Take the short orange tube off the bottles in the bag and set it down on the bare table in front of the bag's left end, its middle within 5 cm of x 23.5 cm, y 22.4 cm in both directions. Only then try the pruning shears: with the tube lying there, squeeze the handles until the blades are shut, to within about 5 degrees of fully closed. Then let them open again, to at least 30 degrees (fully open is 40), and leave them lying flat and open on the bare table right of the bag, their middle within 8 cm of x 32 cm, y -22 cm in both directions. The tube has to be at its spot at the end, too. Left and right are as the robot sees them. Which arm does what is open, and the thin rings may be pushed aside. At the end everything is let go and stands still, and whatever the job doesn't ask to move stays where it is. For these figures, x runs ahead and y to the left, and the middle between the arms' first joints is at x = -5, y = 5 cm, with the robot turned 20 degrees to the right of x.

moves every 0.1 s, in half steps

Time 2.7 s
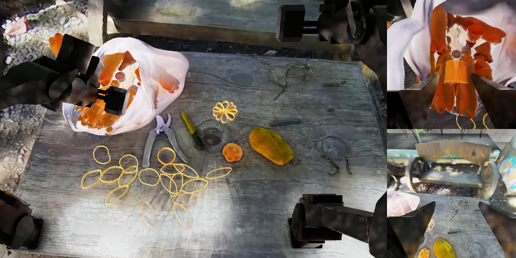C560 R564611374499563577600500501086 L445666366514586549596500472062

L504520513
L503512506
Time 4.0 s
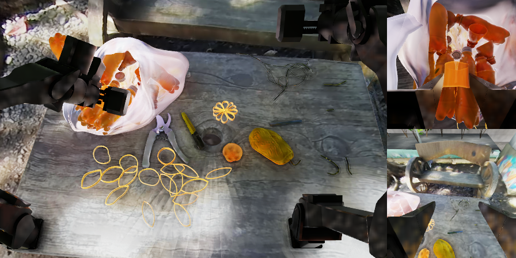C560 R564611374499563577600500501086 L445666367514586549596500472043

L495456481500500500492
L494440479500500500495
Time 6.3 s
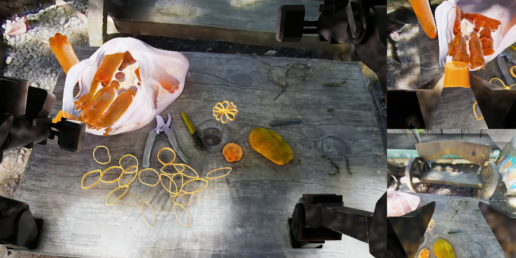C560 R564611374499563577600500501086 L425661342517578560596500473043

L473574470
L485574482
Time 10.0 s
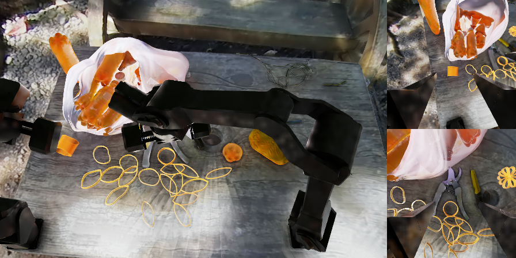C560 R488667338496594534598497522086 L421645333515585550596500471073

hold
hold
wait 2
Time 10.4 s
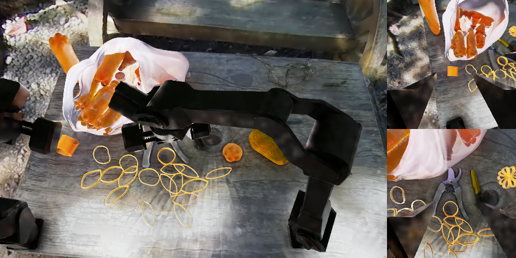C560 R488667338496594534598497522086 L421645333515585550596500471073

R501508506498496498460
R503516508498490498460
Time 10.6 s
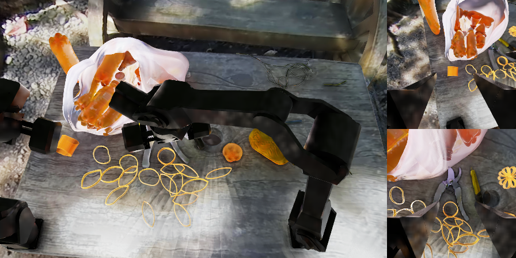C560 R488668339495594534597496523060 L421645333515585550596500471073

R507530515500482500460
R507540517500476500481
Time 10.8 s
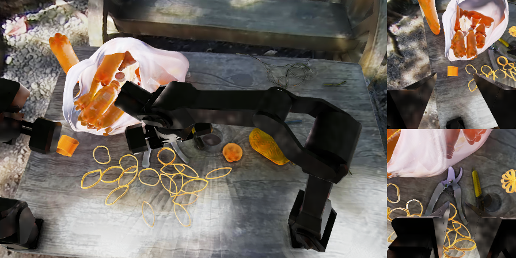C560 R489671341493594533595497530029 L421645333515585550596500471073

R505538515500480500500
R501532508500488500500
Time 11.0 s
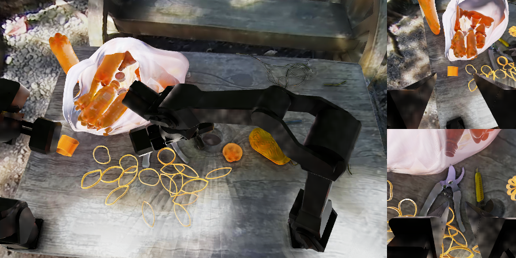C560 R489674342491594532593497536031 L421645333515585550596500471073

R501528504
R502528502
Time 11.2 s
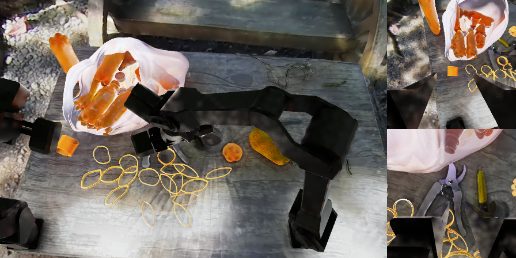C560 R489677342490594532593497537030 L421645333515585550596500471073

R500522502
R500520498
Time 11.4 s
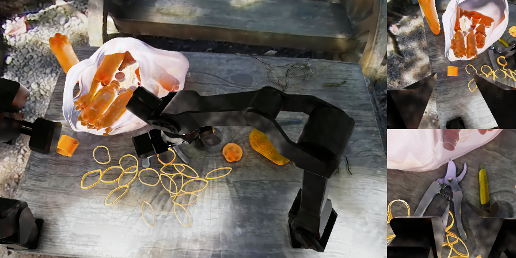C560 R489679342490594532593497537030 L421645333515585550596500471073

R500508500
hold
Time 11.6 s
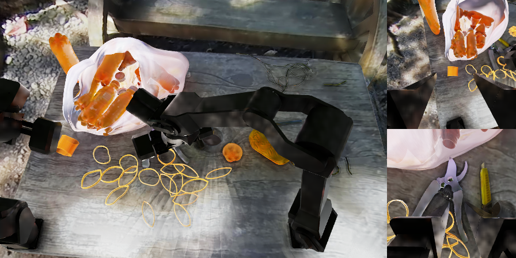C560 R489680342490594532593497537030 L421645333515585550596500471073

hold
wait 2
R500500498500498500494
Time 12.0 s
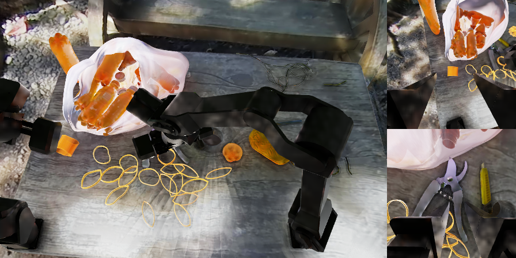C560 R490680342490594532593497537028 L421645333515585550596500471073

R500500500500498500494
R500500500500498500488
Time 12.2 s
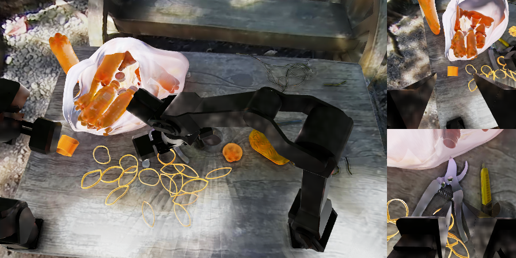C560 R490680342490594532593497538019 L421645333515585550596500471073

R500500500500500500488
R498500500500500500490
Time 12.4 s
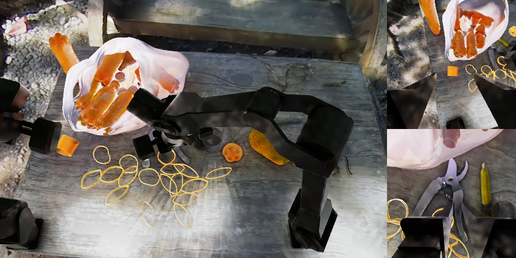C560 R490680342490594532593497538015 L421645333515585550596500471073

R498500500500500500492
R500500500500500500493
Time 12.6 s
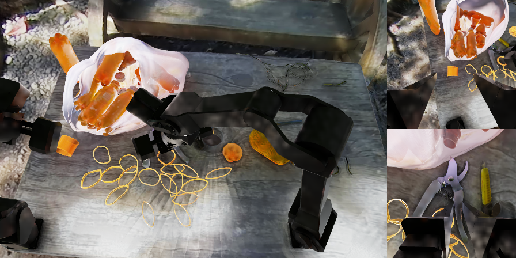C560 R489680342490594532592497538014 L421645333515585550596500471073

R500500502500500500495
R500500498500500500495
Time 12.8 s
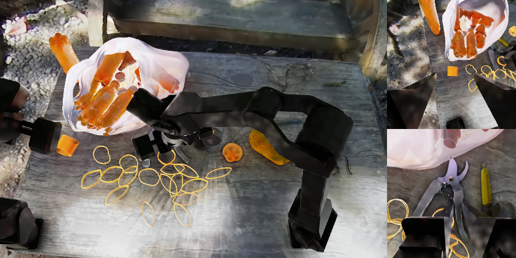C560 R489680342490594532593497538014 L421645333515585550596500471073

R500500500500500500504
hold
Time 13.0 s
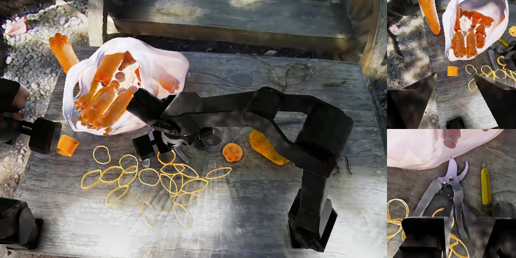C560 R489680342490594532593497538014 L421645333515585550596500471073

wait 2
R506492499
R512486498
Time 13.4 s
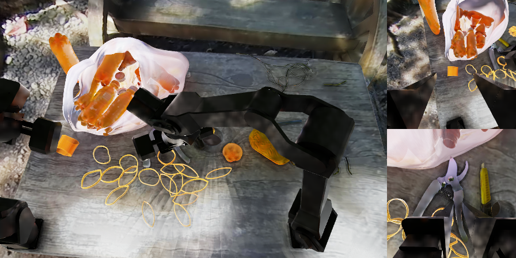C560 R490680342490594532593497538014 L421645333515585550596500471073

R521472494
R529460493
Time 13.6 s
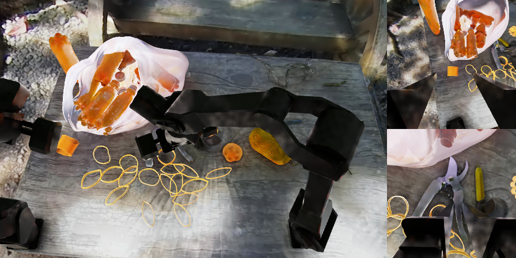C560 R493677341490594531593497538014 L421645333515585550596500471073

R532456495
R529460493
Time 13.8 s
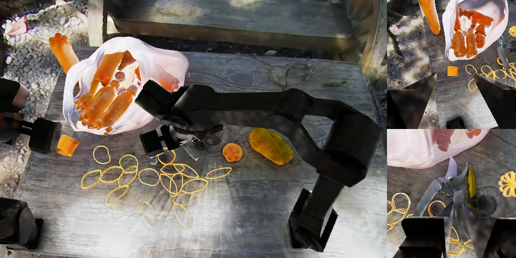C560 R495672341490594532593497538014 L421645333515585550596500471073

R521472494
R513484496
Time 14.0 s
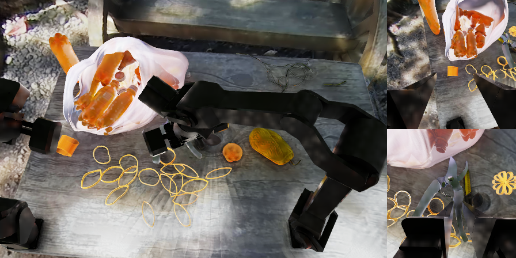C560 R497669340490594532593497538014 L421645333515585550596500471073

R506492499
hold
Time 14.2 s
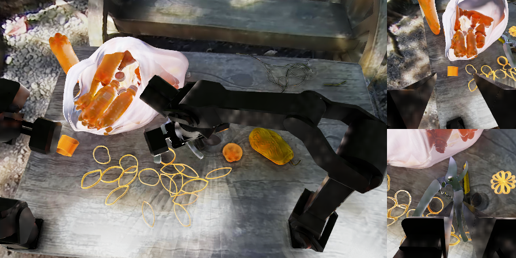C560 R498669340490594532593497538014 L421645333515585550596500471073

hold
hold
R508498509
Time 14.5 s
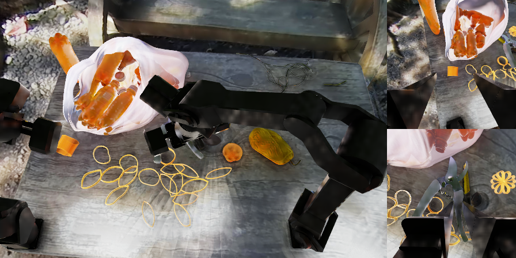C560 R498669340490594531593497538014 L421645333515585550596500471073

R519498515
R547498537
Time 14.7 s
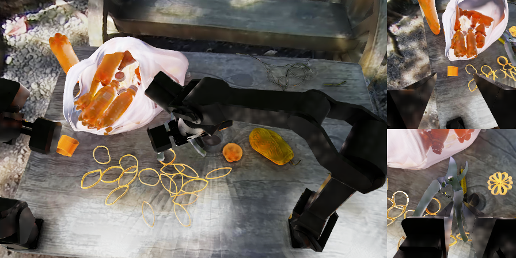C560 R501669342490594531593497538014 L421645333515585550596500471073

R566496552
R589494568
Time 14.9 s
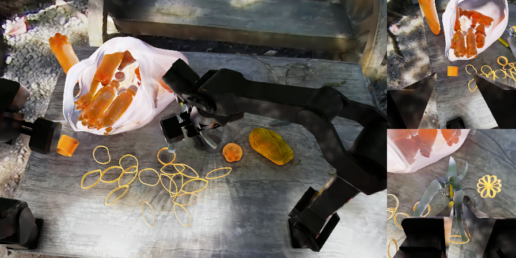C560 R508668348490594531593498538014 L421645333515585550596500471073

R598494577
R594496590500502500500
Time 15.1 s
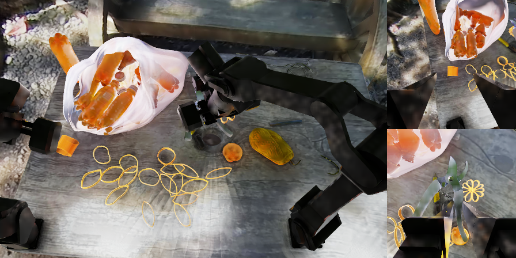C560 R518668356490595531593498537014 L421645333515585550596500471073

R585498595500504500500
R565504611500508502500
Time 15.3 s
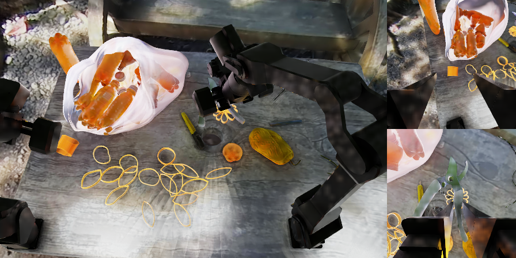C560 R526668366490595531593499535014 L421645333515585550596500471073

R548512620500510500500
R527512615500510500500
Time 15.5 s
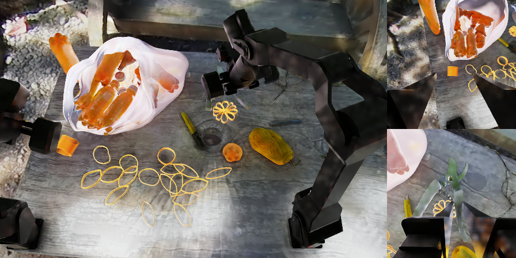C560 R530669378491595531595499532014 L421645333515585550596500471073

R518510607500510500500
R509524578500508500500
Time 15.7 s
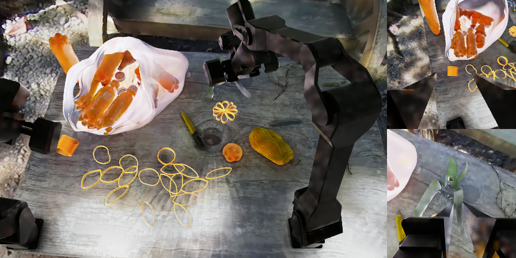C560 R532671388491595531596499529014 L421645333515585550596500471073

R506536558
R503542530
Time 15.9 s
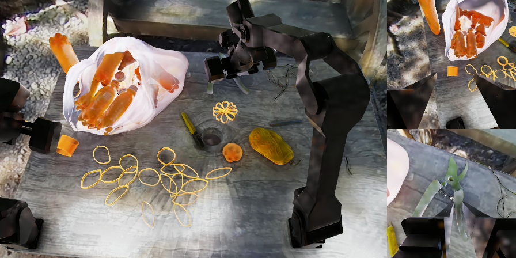C560 R532675393492595531596499527014 L421645333515585550596500471073

R501538516
R501532504
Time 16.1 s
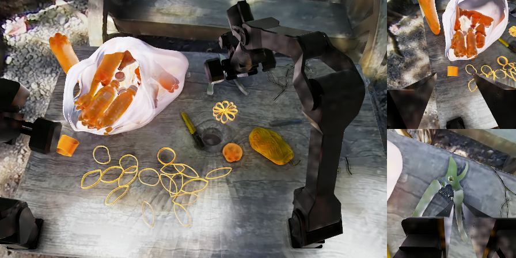C560 R532679394492595531596499527014 L421645333515585550596500471073

R500524502
R500514500500500500517
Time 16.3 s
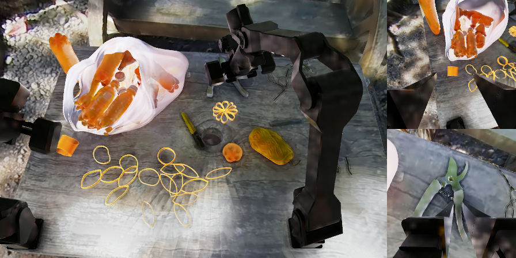C560 R532680394492595531596499527017 L421645333515585550596500471073

R500504500500500500517
R500502500498500500511
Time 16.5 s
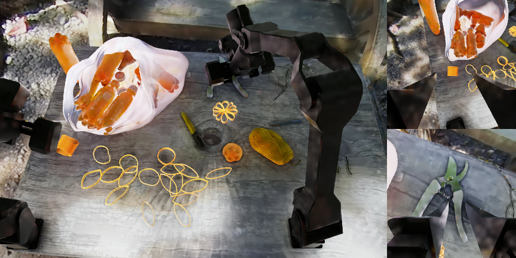C560 R532681394492595532596499527032 L421645333515585550596500471073

hold
hold
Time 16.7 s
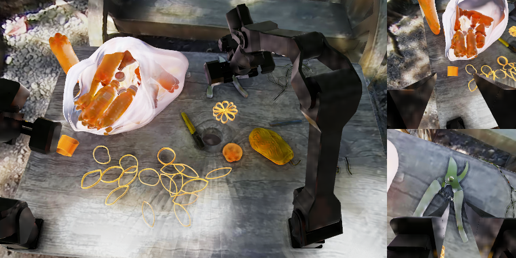C560 R532680394492595531596499528030 L421645333515585550596500471073

hold
hold
R500492498
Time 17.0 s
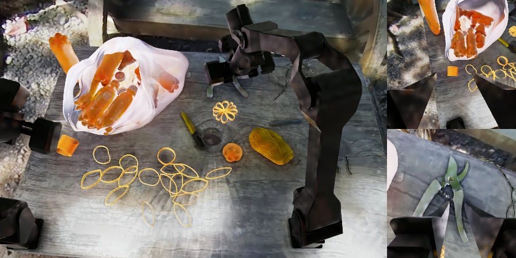C560 R532681394492595531596499528030 L421645333515585550596500471073

R502480500
R496466503500500500522
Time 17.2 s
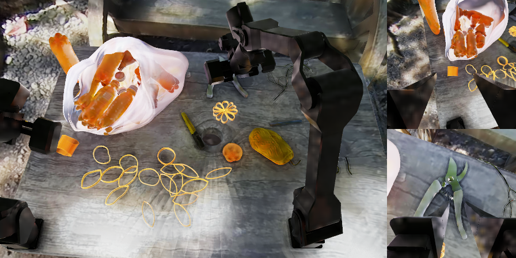C560 R532678394492595531596499527036 L421645333515585550596500471073

R490458504502500500522
R477472510502516500540
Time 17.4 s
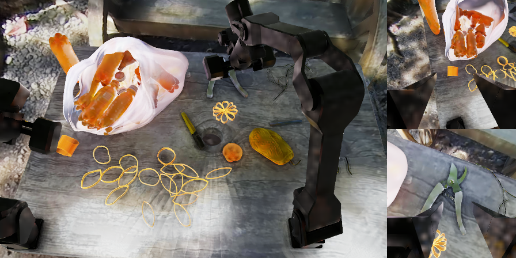C560 R531675395492595531596499527060 L421645333515585550596500471073

R464488516500532500532
R468504515500542500520
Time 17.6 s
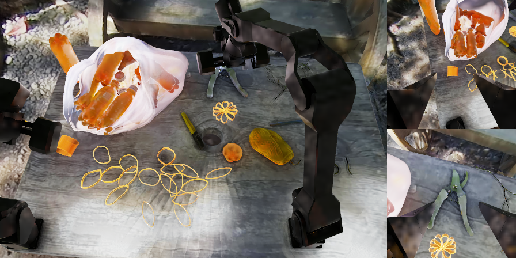C560 R527674396497595532599499514087 L421645333515585550596500471073

R479512510500544500500
R493524505500528500500
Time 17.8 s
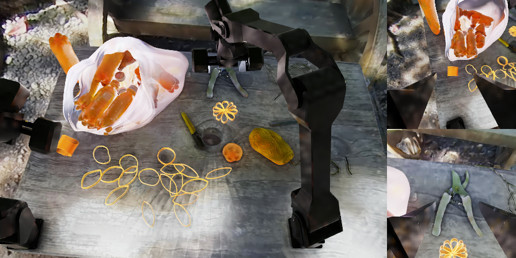C560 R525676397502595532600498500085 L421645333515585550596500471073

R496530503500510500500
R502528500
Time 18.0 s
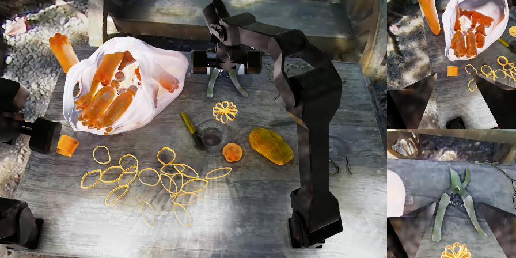C560 R525679397503595532600497498085 L421645333515585550596500471073

R498522500
R500512500
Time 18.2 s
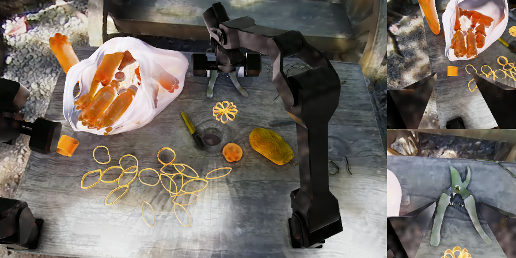C560 R525681397503595532600497498085 L421645333515585550596500471073

hold
hold
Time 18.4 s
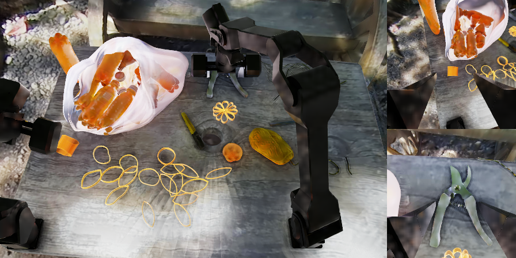C560 R525681397503595532600497498085 L421645333515585550596500471073

hold
R500498500500500500494
R498498500500500500494
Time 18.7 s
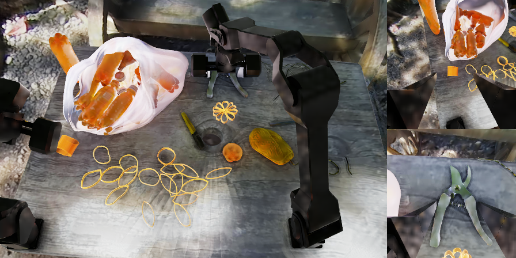C560 R525681397503595532600497498079 L421645333515585550596500471073

R500500500500500500488
R500500500500500500488
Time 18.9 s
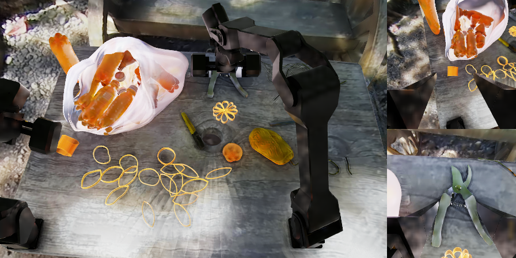C560 R525681397503595532600498498068 L421645333515585550596500471073

R500500500500500500488
R500498500500500502488
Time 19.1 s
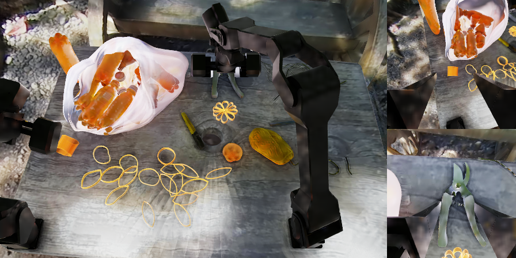C560 R525681397503595532600498498059 L421645333515585550596500471073

R500500502500500500494
R500500500500500500488
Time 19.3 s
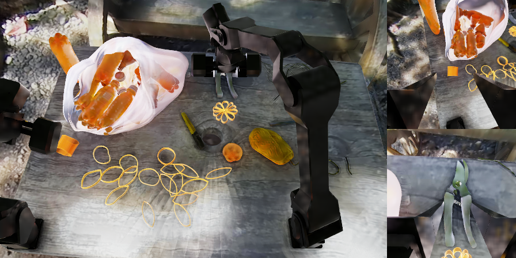C560 R525681397503595532600498498052 L421645333515585550596500471073

R500498500500500500488
R500500500500500500488
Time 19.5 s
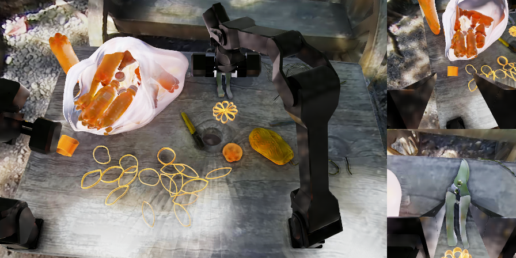C560 R525681397503595532600498498044 L421645333515585550596500471073

R500500500500500500495
R500500500500500500495
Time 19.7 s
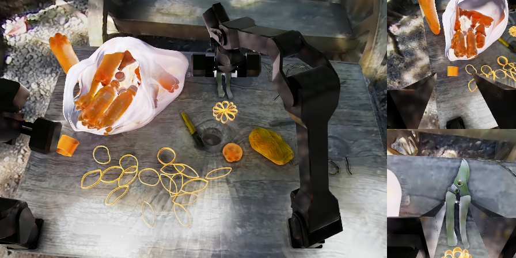C560 R525681397503595532600498498044 L421645333515585550596500471073

R500498500500500500495
R500498500500500500540
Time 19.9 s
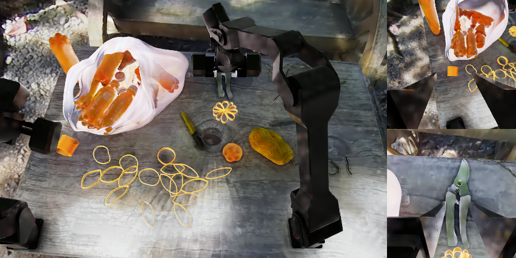C560 R525681397503595532600498498050 L421645333515585550596500471073

R500500500500500500540
R500502500500500500531
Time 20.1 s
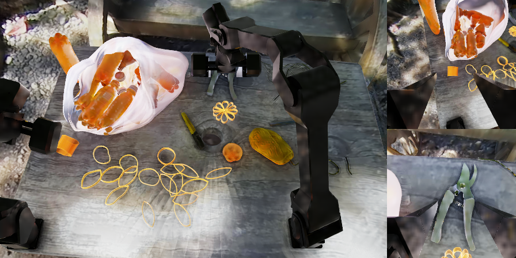C560 R525681397503595532600498498082 L421645333515585550596500471073

R500502500500500500509
hold
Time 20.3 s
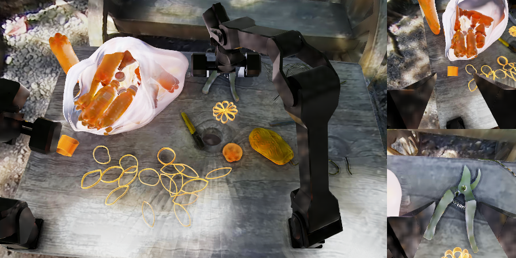C560 R525681397503595532600498498087 L421645333515585550596500471073

hold
R500488500
